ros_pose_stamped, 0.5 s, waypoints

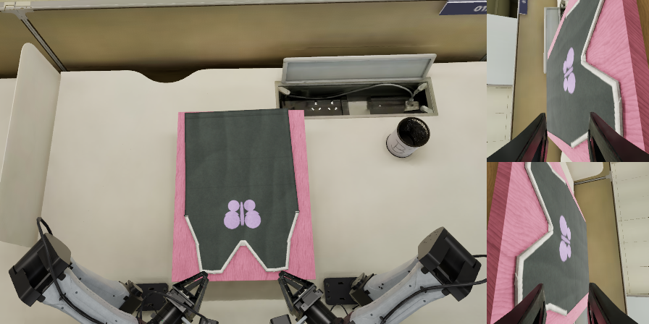R 30 -88 168, 74 63 -24, 30 1 95, 34. L 35 102 171, 73 -64 -24, -30 2 -95, 34. Camera 9 8 1126, 31 -1 -95, -3 -100 0
right_pose: {position: {x: 0.0300, y: -0.0877, z: 0.1682}, orientation: {x: 0.395, y: 0.681, z: 0.581, w: 0.205}}
right_gripper: {position: 0.0336}
left_pose: {position: {x: 0.0346, y: 0.1021, z: 0.1712}, orientation: {x: -0.389, y: 0.684, z: -0.584, w: 0.199}}
left_gripper: {position: 0.0337}

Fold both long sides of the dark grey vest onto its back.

right_pose: {position: {x: 0.0114, y: -0.0877, z: 0.1755}, orientation: {x: 0.432, y: 0.693, z: 0.553, w: 0.164}}
right_gripper: {position: 0.0339}
left_pose: {position: {x: 0.0164, y: 0.1018, z: 0.1799}, orientation: {x: -0.445, y: 0.702, z: -0.540, w: 0.129}}
left_gripper: {position: 0.0344}
